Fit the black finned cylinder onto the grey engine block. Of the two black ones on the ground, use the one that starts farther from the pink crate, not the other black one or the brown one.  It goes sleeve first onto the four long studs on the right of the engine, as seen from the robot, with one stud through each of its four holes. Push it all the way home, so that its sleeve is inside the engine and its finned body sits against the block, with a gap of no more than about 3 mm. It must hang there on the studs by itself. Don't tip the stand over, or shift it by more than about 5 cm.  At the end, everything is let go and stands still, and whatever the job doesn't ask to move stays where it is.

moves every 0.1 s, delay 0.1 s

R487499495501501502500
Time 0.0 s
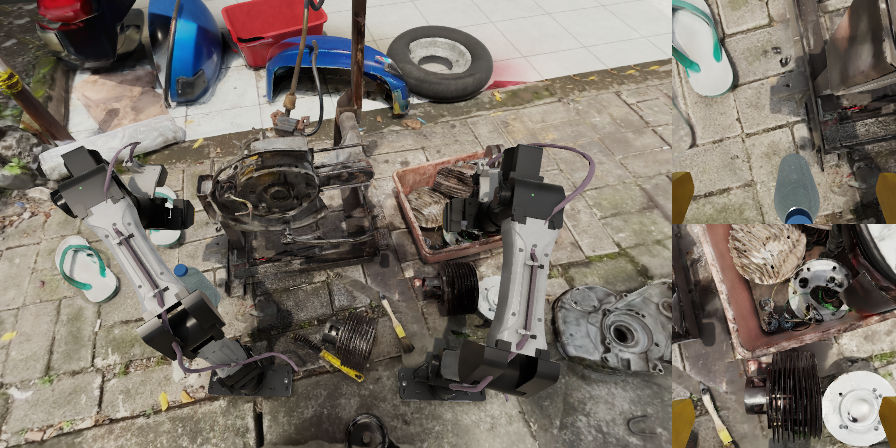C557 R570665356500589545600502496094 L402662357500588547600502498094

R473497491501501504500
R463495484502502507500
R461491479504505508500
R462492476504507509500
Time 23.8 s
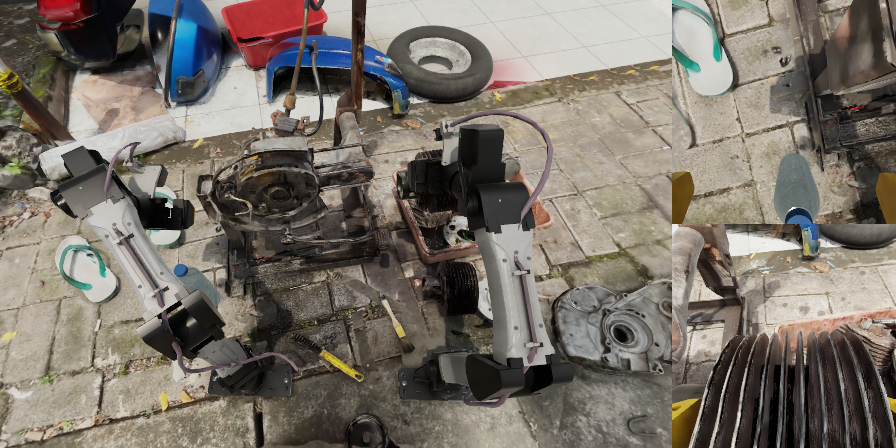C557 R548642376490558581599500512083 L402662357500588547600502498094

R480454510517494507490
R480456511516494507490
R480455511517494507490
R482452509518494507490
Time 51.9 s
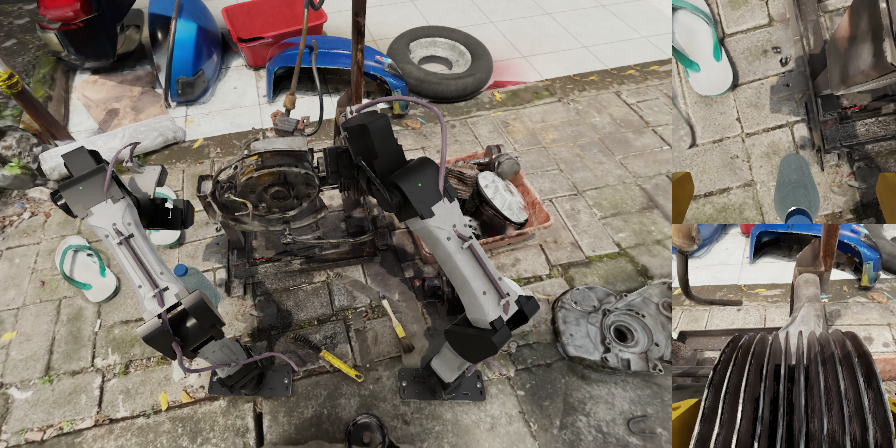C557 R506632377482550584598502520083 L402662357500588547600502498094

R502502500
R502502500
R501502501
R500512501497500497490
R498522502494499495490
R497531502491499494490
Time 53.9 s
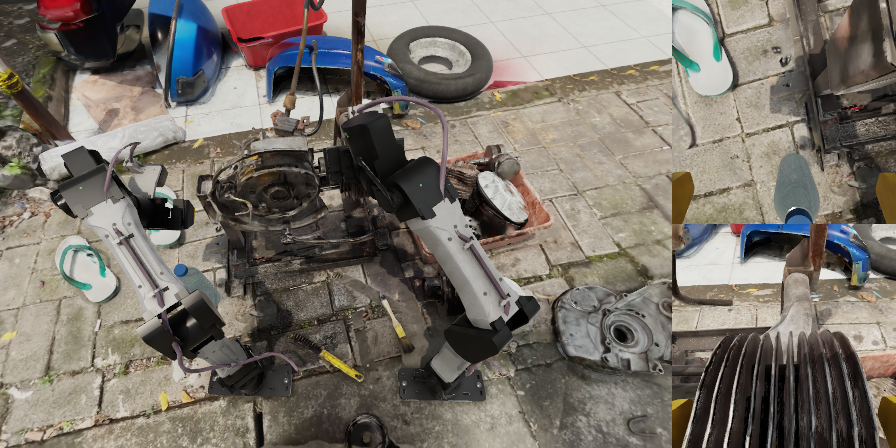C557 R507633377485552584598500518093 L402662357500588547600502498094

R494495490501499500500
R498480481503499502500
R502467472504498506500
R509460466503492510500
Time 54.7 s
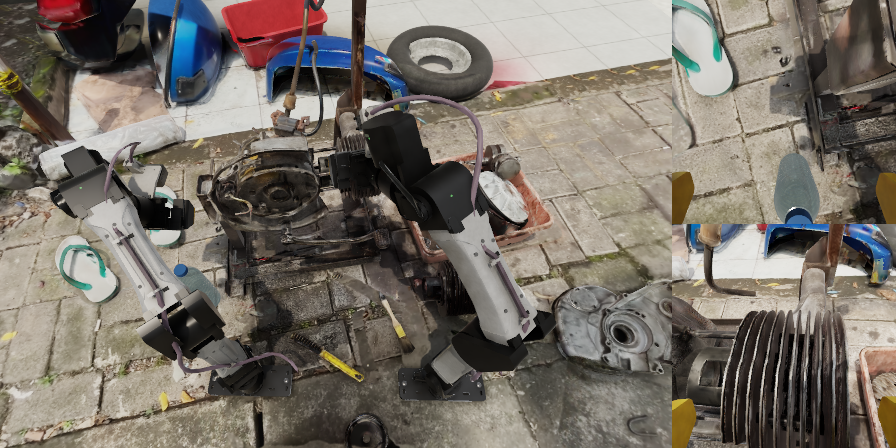C557 R512622366468548582595510531093 L402662357500588547600502498094

R497494480500470514500
R491501483498468513500
R490500484499467514500
R491496483501467515493
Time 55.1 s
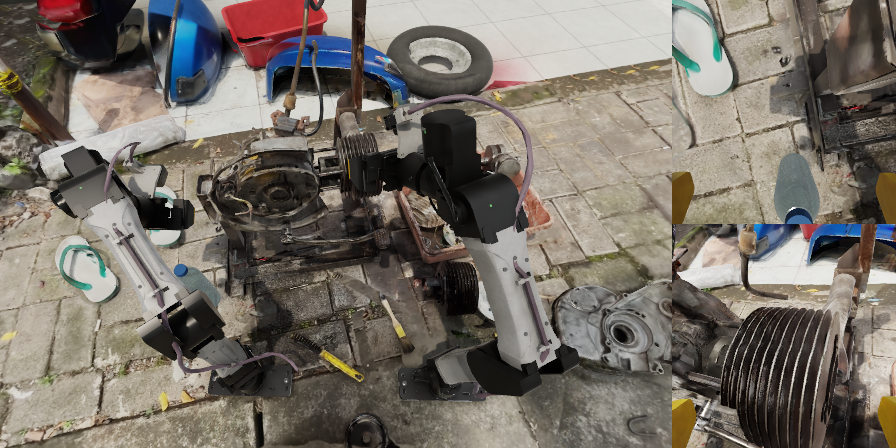C557 R515625366445545571583523550093 L402662357500588547600502498094

R492493481502467516493
R492493484503467516488
R493494487503467516491
R494497494503468516488
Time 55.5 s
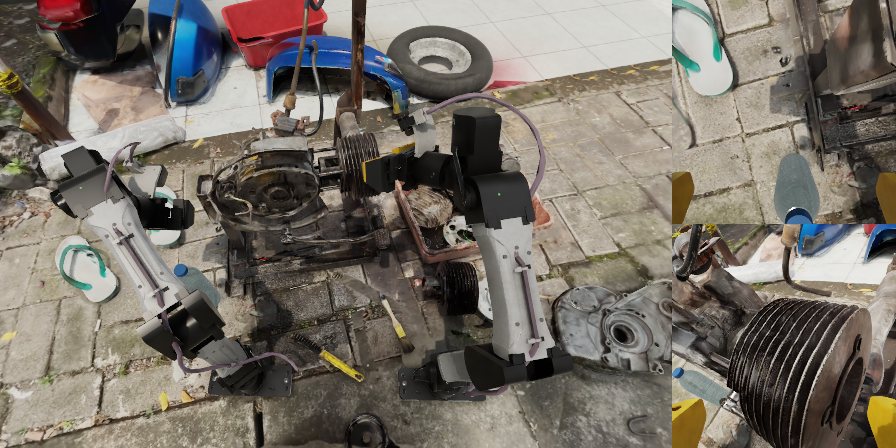C557 R516625365423535553563534569079 L402662357500588547600502498094

R495501499502470514491
R495501499502475512500
R496497497503480510500
R498491495505484509500
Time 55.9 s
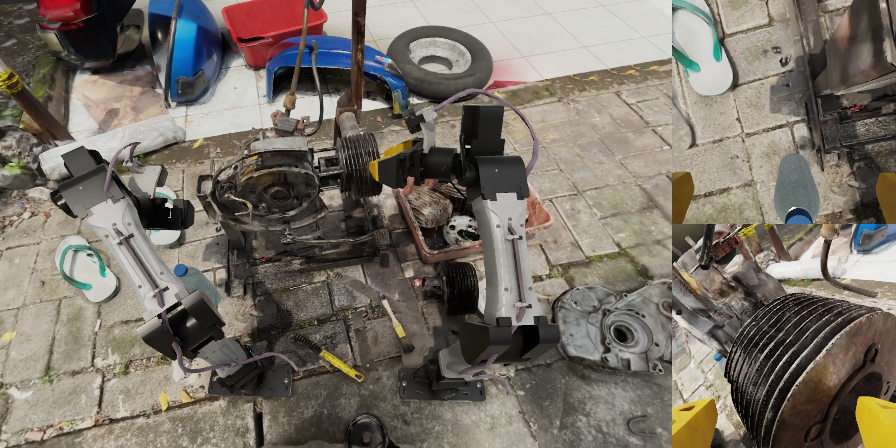C557 R516630369410527533542542580070 L402662357500588547600502498094

R499489495505486508500
R500487498506488508500
R501487499507489507500
R502487499506490507500
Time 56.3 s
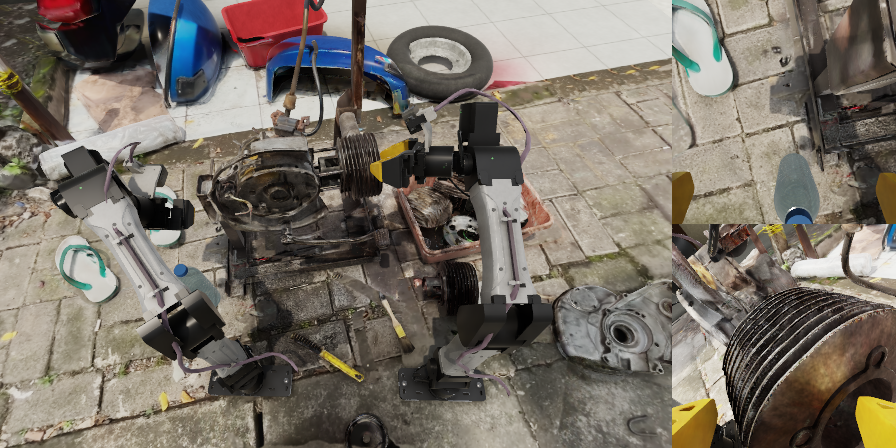C557 R516632370405522523531546583070 L402662357500588547600502498094

R502486499507492506500
R501485497507494505500
R501484495507496504500
R501484494506497503500
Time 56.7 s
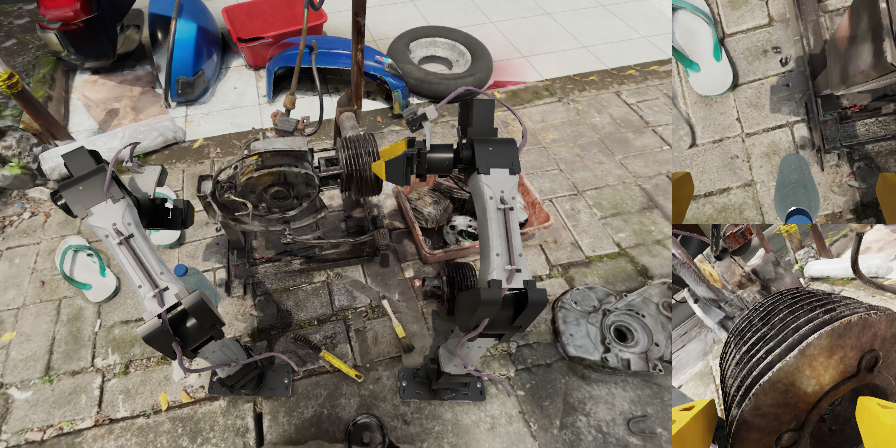C557 R516632371404519518525546585070 L402662357500588547600502498094

R501485495505498503500
R501486496505498503500
R501490497503499502500
R501492497502499501500
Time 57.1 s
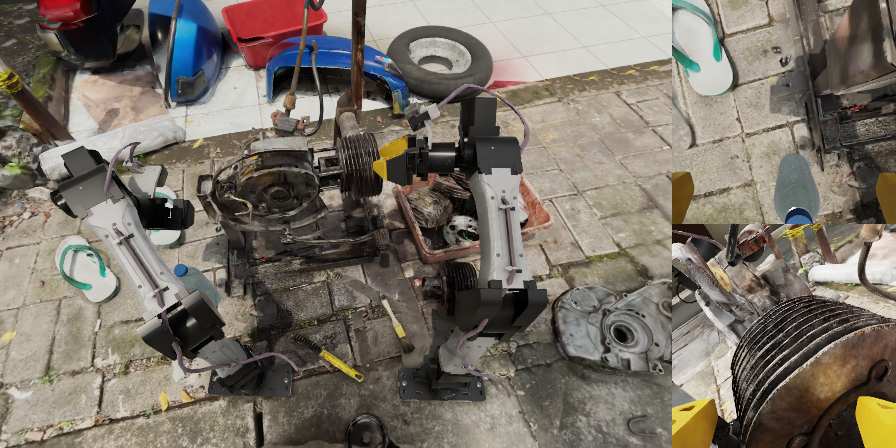C557 R516630370403517517523544587070 L402662357500588547600502498094

R500496498
R500499500
R500502501
R500502501
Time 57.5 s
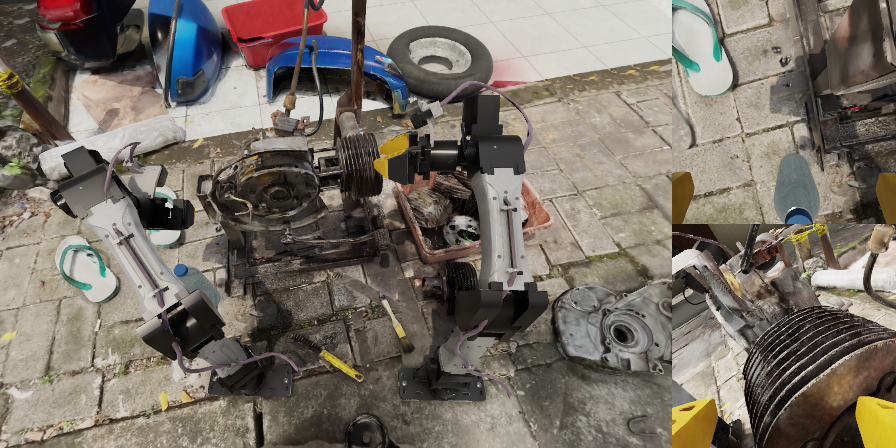C557 R516628370403516517522542588070 L402662357500588547600502498094

R500502501
hold
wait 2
R497500500
R494500499
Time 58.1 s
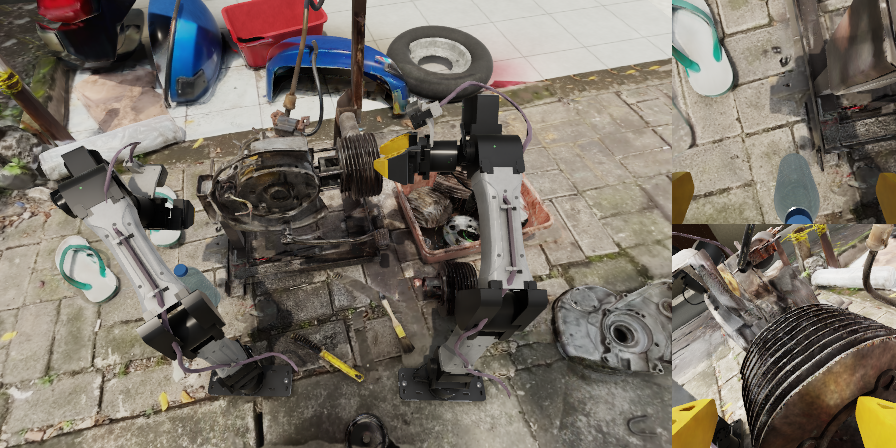C557 R516628370403516517522542588070 L402662357500588547600502498094

R491501497500499501500
R489503493497499501500
R486502486495497502500
R486498481496495502500
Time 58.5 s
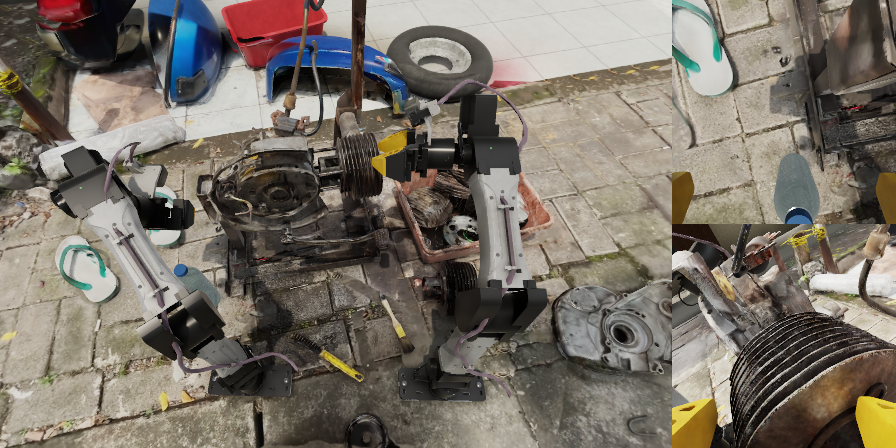C557 R514629372402514516521540589070 L402662357500588547600502498094

R486496479497494503500
R483495476498492504500
R481494473497490505500
R479494470497488505500
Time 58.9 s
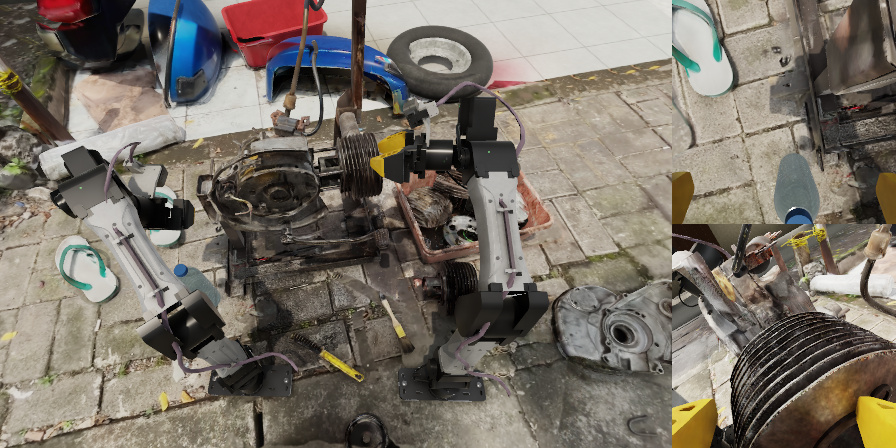C557 R514629372403514517522540589070 L402662357500588547600502498094

R477493467497486506500
R475492465497485507500
R473492463497484507500
R472491461495482508500
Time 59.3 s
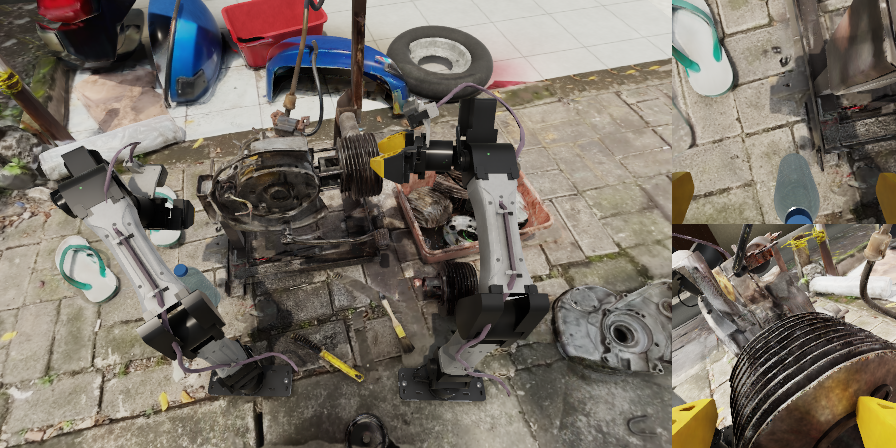C557 R514629372403513518522539590070 L402662357500588547600502498094

R470491460495482507500
R468491459495481507500
R466491458495481507500
R464491457495481507500
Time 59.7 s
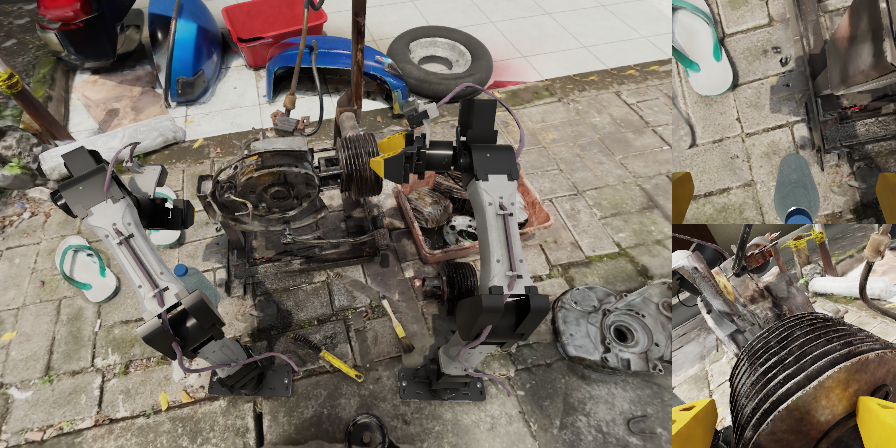C557 R514629372403514518522538590070 L402662357500588547600502498094

R462492456495480507500
R460492455494479507500
R462492455494479507500
R463492455494479507500
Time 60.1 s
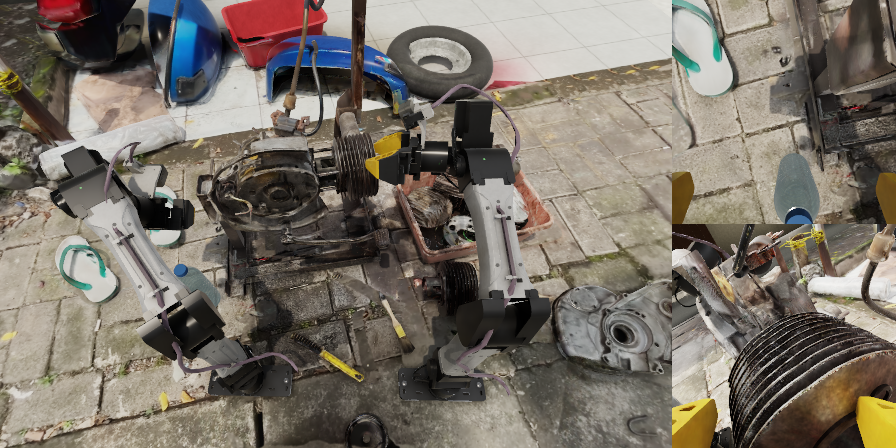C557 R512629371403515518523539589070 L402662357500588547600502498094

R500500500500500500500
R500500500500500500500
R502498499
R501498499
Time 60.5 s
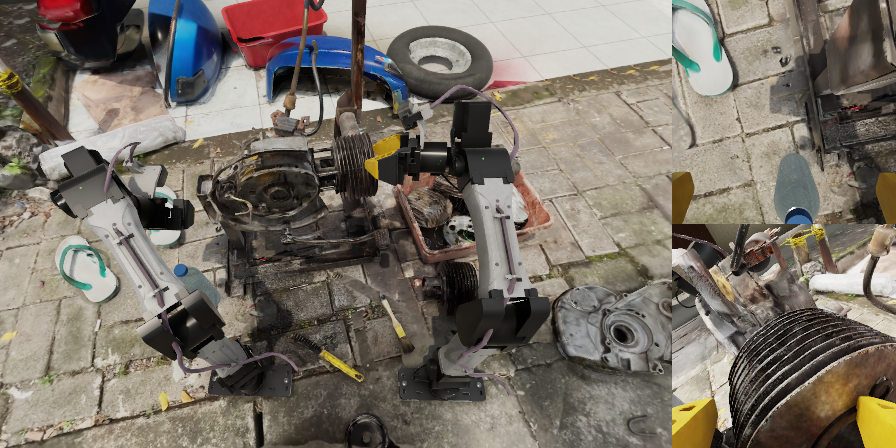C557 R512630371403515518522541589070 L402662357500588547600502498094

R501498499
hold
R500498499
hold
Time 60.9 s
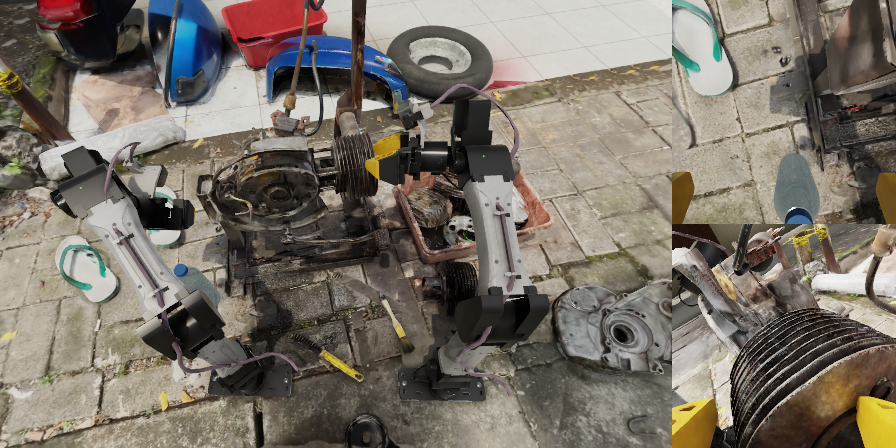C557 R512629371402514517521540589070 L402662357500588547600502498094

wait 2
R499498498
R498497496499500499500
R498496494
R497495493498500499500
R495497492499499500500
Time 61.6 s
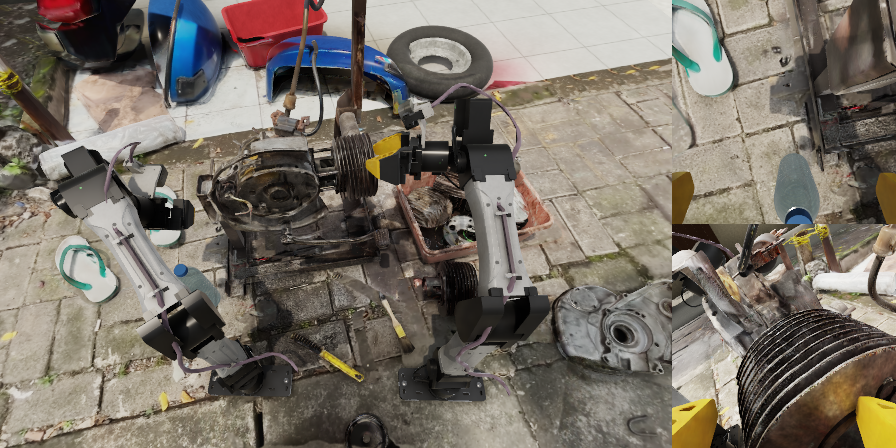C557 R512628370402515516521541588070 L402662357500588547600502498094

R493497492500498501500
R491497489500496501500
R488498484498494502500
R486498481498492503500
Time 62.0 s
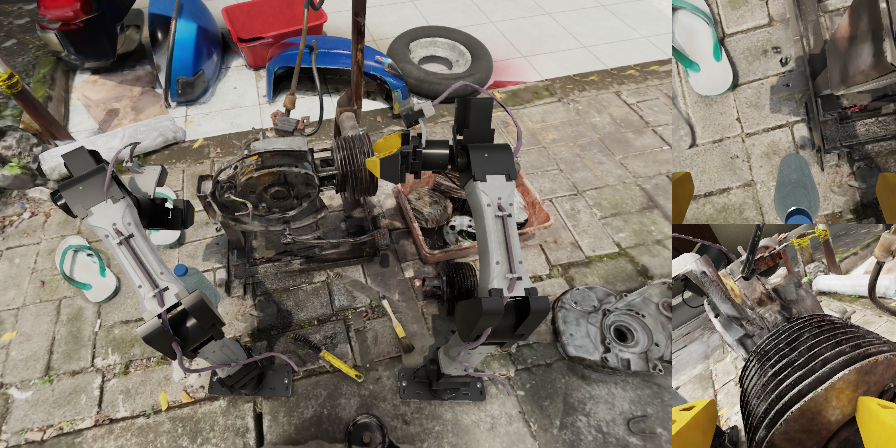C557 R512628370402514517521540589070 L402662357500588547600502498094

R483497478498490504500
R481496475498488505500
R478496472498487506500
R477495469498485506500
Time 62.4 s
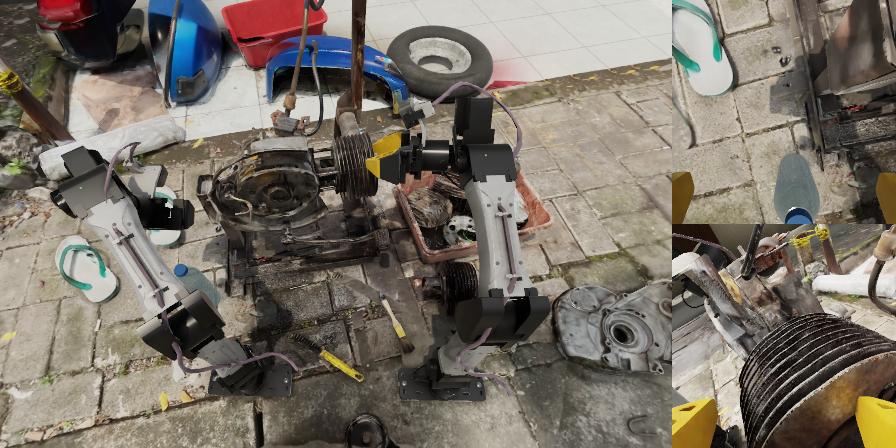C557 R512628370402514517521539590070 L402662357500588547600502498094

R475495467497484506500
R474494465497483507500
R473494463496482507500
R471494462496481507500
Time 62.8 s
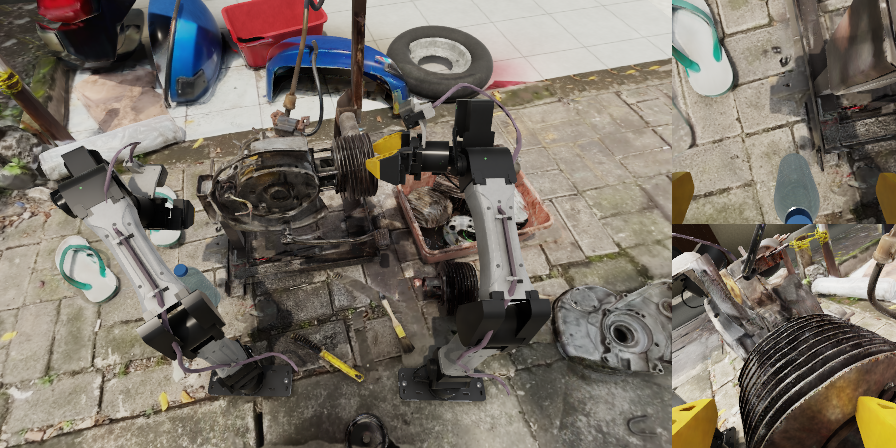C557 R512628370402513517521538590070 L402662357500588547600502498094

R470493461496481507500
R468494461496480507500
R467494460495480506500
R465494459495480506500
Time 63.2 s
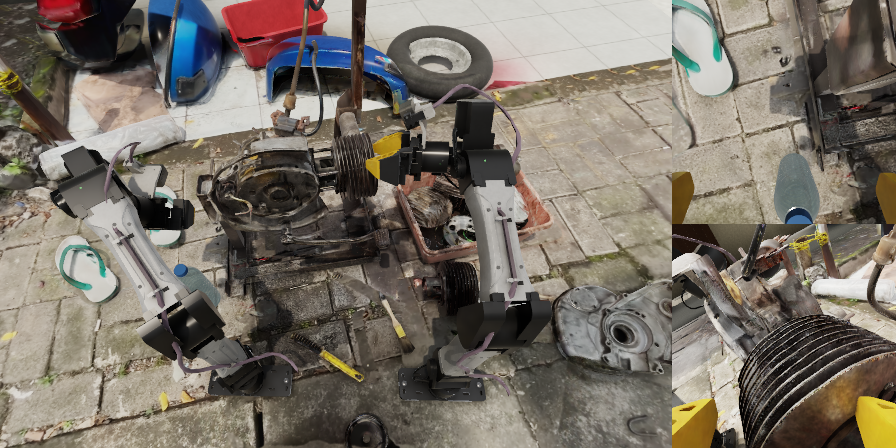C557 R512628370402513518521538590070 L402662357500588547600502498094

R464494459496480506500
R462495458495479506500
R464495458494480506500
R465495458494480505500
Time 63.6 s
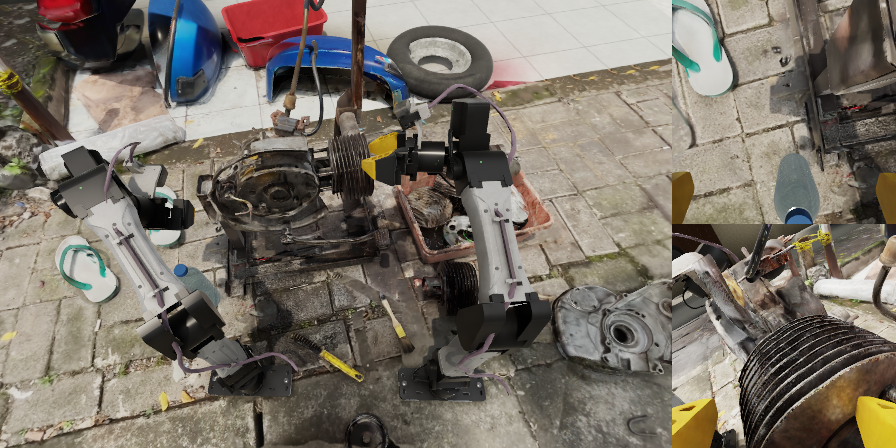C557 R509628370402512516520538591070 L402662357500588547600502498094

R466496458494480505500
R467495458495481505500
R466495458495481505500
R464496457494480505500
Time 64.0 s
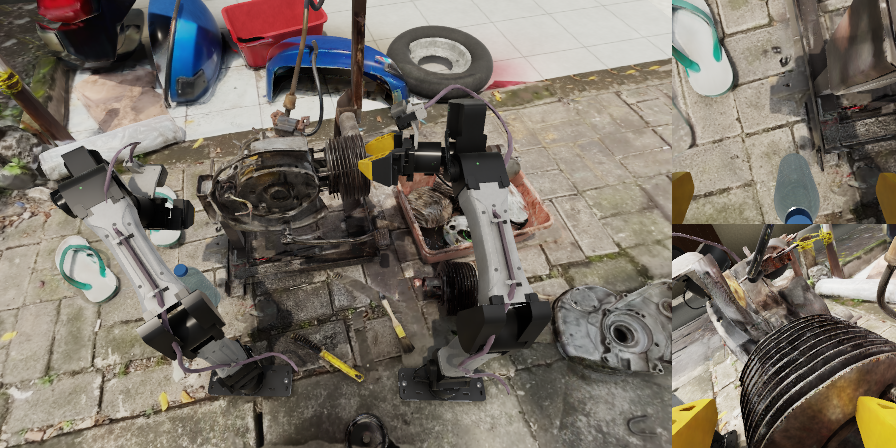C557 R508628369402513517520538590070 L402662357500588547600502498094

R464497457494479505500
R465497456494479505500
R466496457495480505500
R467496457495480505500
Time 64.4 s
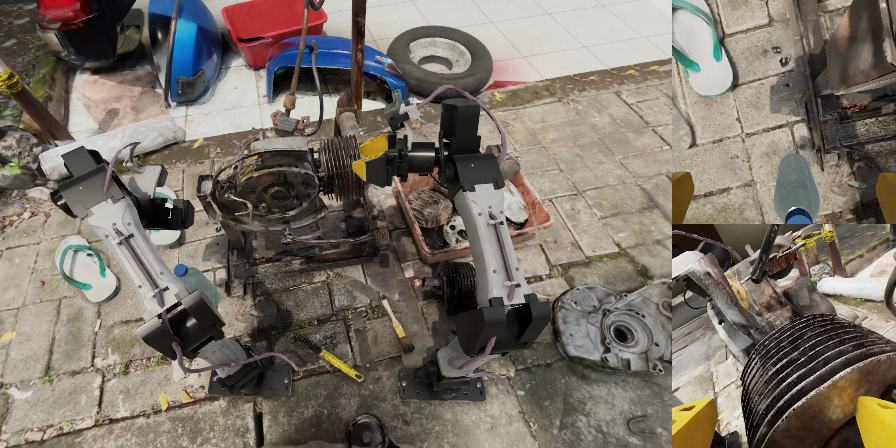C557 R506628369402513516520538590070 L402662357500588547600502498094

R466497457495480505500
R466497456495479505500
R467498456494480504500
R468497457494480504500
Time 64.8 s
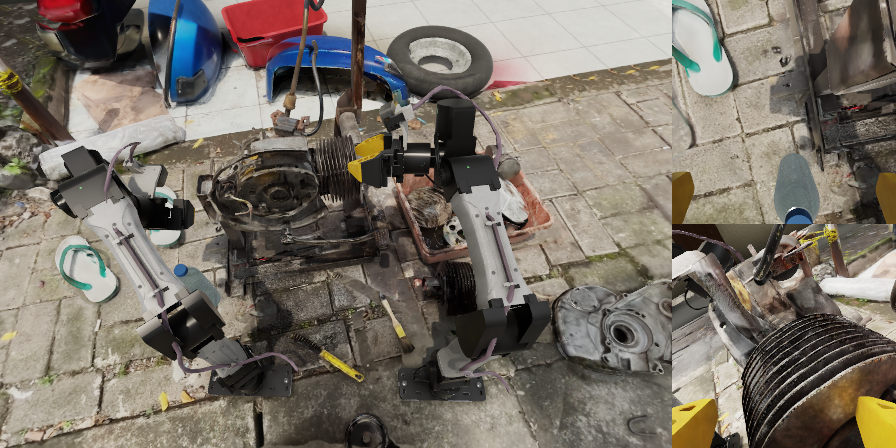C557 R503628368402513515519538590070 L402662357500588547600502498094

R467497456494480505500
R467497455494479505500
R467498453494478505500
R467498451494476505500
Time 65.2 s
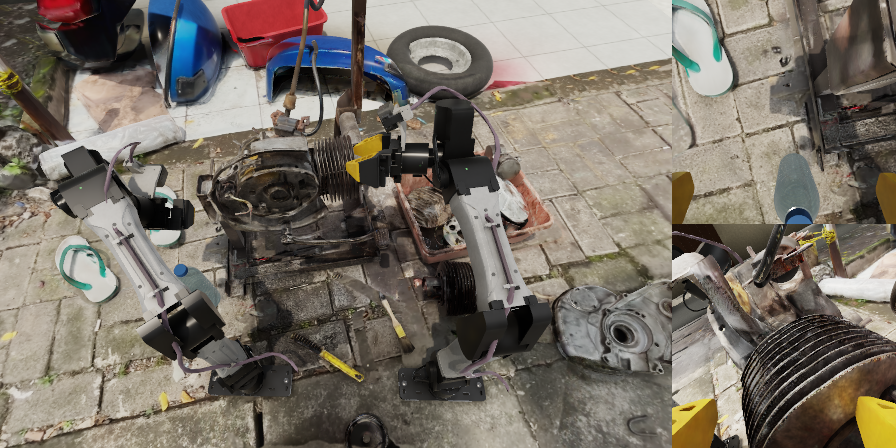C557 R503628368402513516520539590070 L402662357500588547600502498094

R466498449494475505500
R465497448494474506500
R464497446495473506500
R463497445494472506500
R462497443494471506500
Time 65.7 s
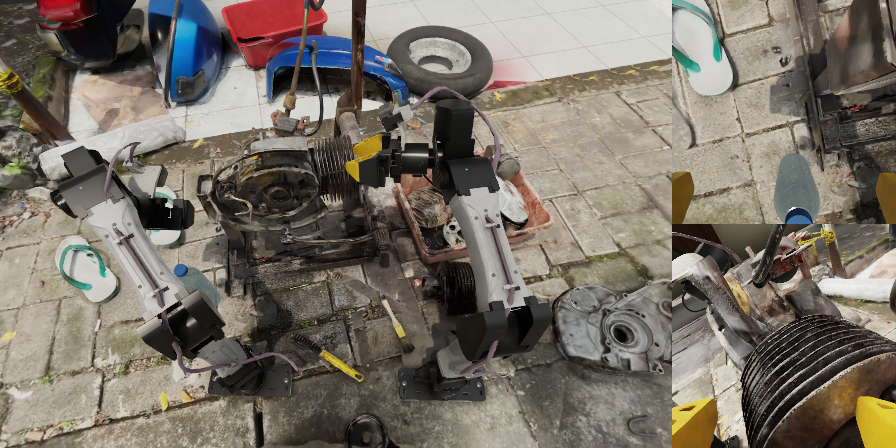C557 R503628368402513516520539590070 L402662357500588547600502498094

R462497443494471506500
R462497443494471506500
R462497443494471506500
R462497443494471506500
R462497443494471506500
R462497443494471506500
R462497443494471506500
R462497443494471506500
R467499458495477505500
R472500472495483503500
R473501478495485503500
R484501487496491501500
R495502497496498499500
R494502496497498499500
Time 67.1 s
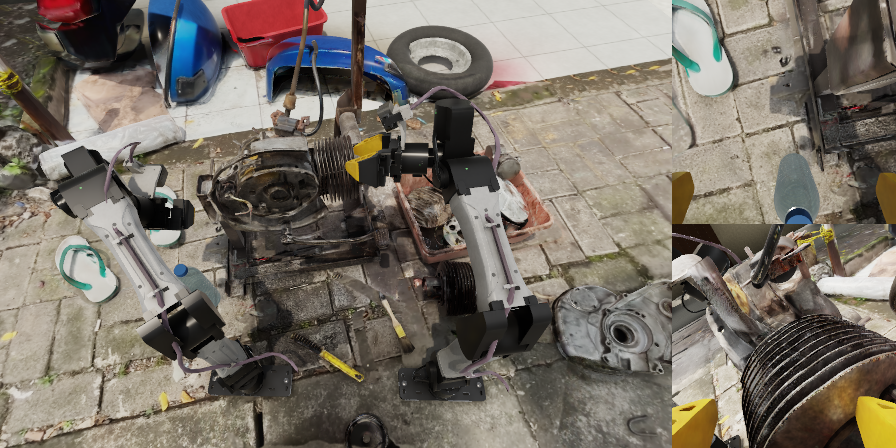C557 R503628368402514516521541589070 L402662357500588547600502498094

R508501494499502498500
R521500493500506496500
R528496493502509496500
R528488490507508496500
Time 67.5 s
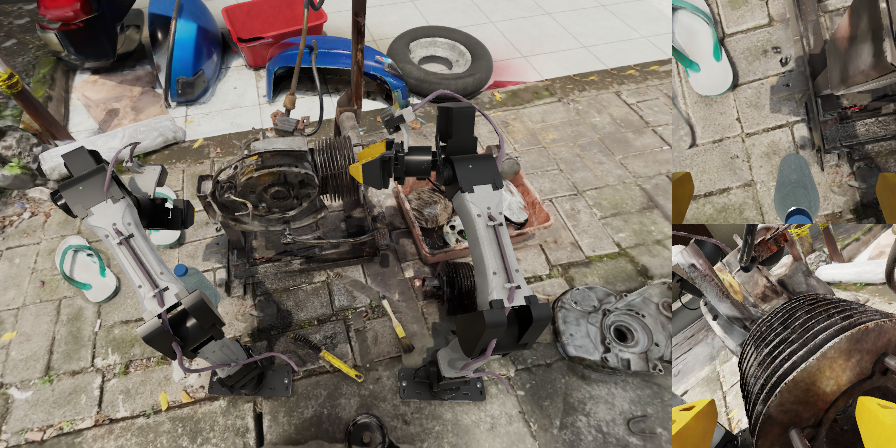C557 R508630368404518519526547585070 L402662357500588547600502498094

R522486485508506497500
R517485484509504497500
R514488485508503497500
R511490487506502498500
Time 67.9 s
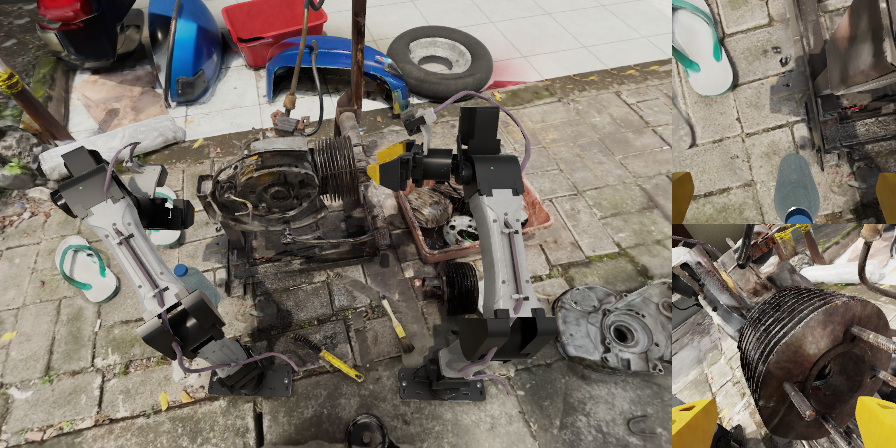C557 R515628365405520525532544584070 L402662357500588547600502498094

R509491488506501498500
R508491488505501499500
R508490488506501499500
R507492488505501499500
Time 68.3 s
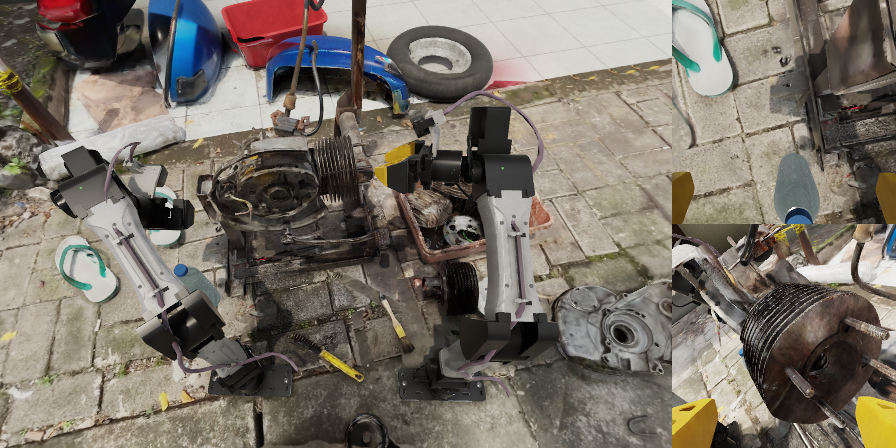C557 R518628364406521527534543584070 L402662357500588547600502498094

R506491488505501499500
R503491489505500499500
R501491490504500499500
R500492491504499500500
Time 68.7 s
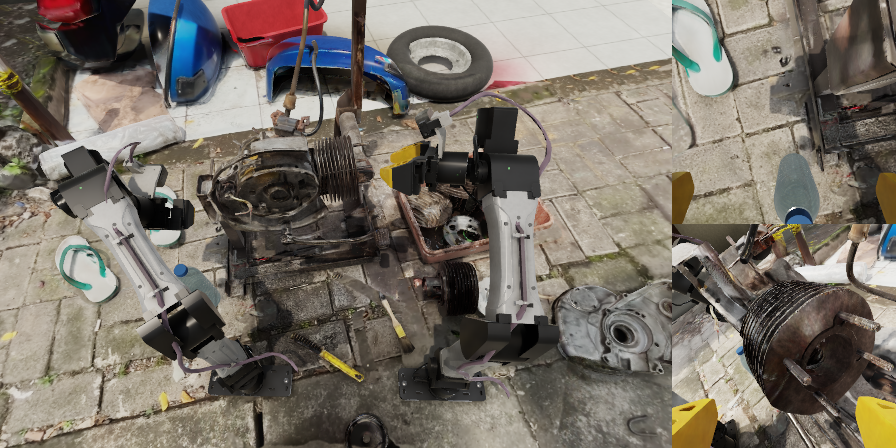C557 R520627363407522528535541584070 L402662357500588547600502498094

R500494492503500500500
R500495493
R499496493
R499496494
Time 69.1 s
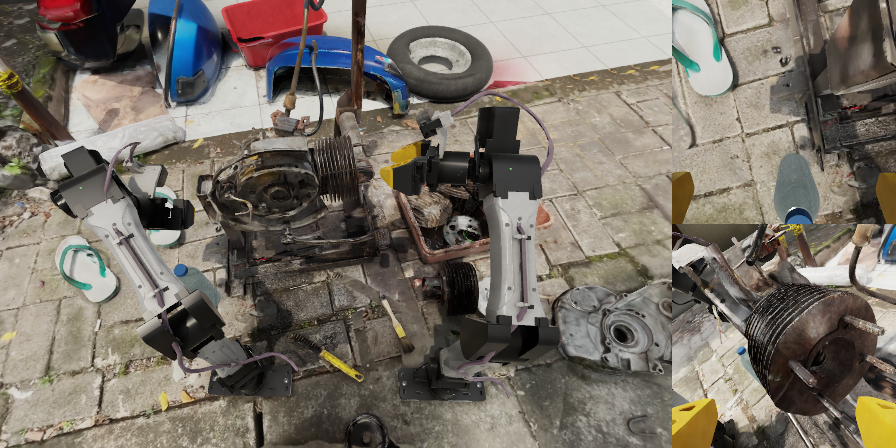C557 R520626362406521528535540585070 L402662357500588547600502498094

R500498496
hold
R500503501
R500504502
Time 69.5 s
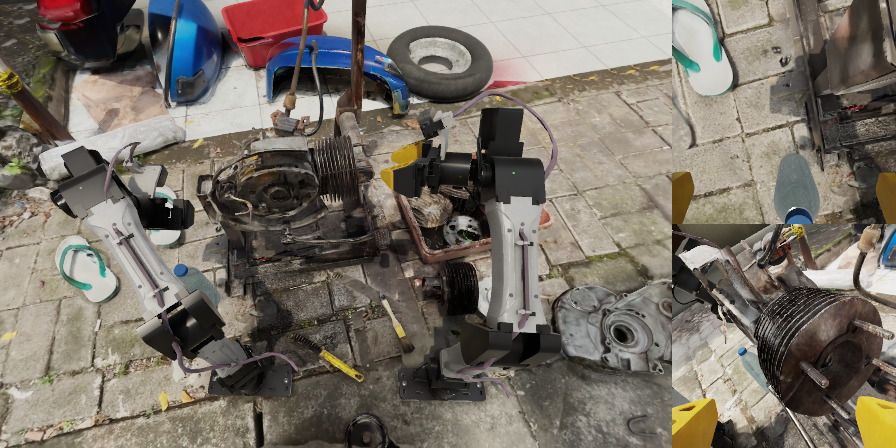C557 R519624361406521529535538586070 L402662357500588547600502498094

R500504502
R500504501
R500503501
hold
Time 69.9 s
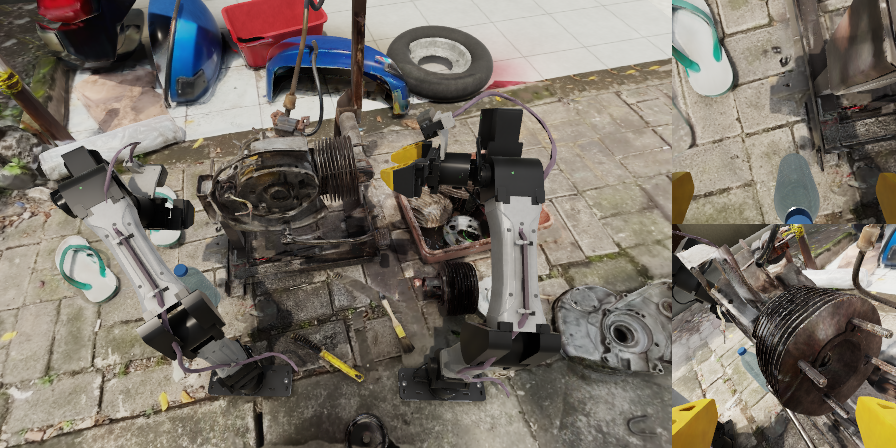C557 R519625361406521529535539585070 L402662357500588547600502498094

hold
hold
hold
hold
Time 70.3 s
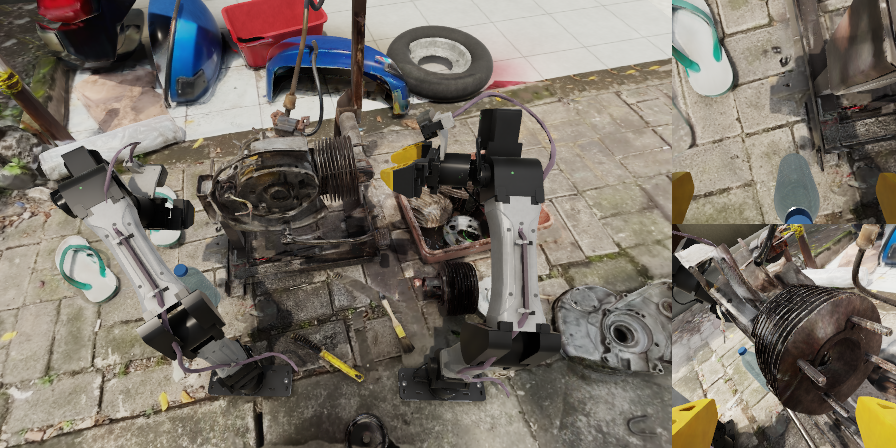C557 R519625361406521529535539585070 L402662357500588547600502498094

hold
hold
hold
hold
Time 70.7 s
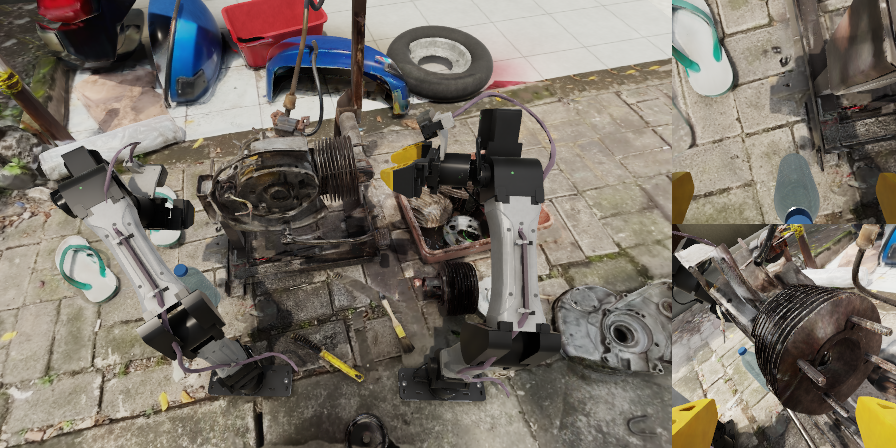C557 R519625361406521529535539585070 L402662357500588547600502498094

hold
hold
hold
hold
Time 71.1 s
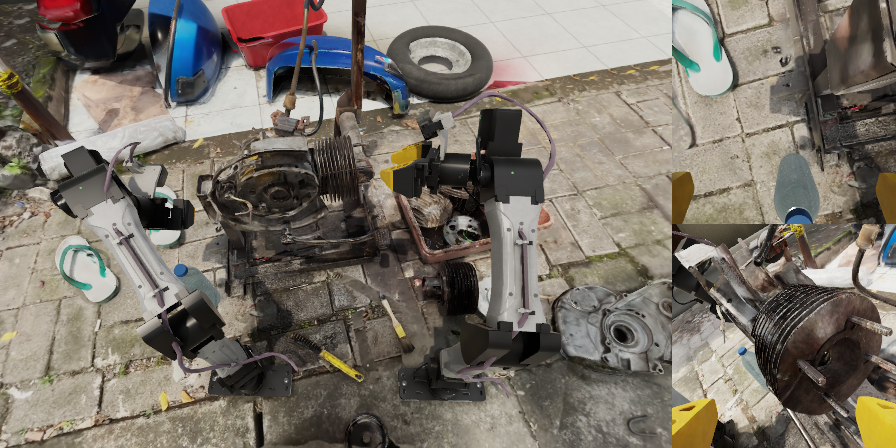C557 R519625361406521529535539585070 L402662357500588547600502498094

done
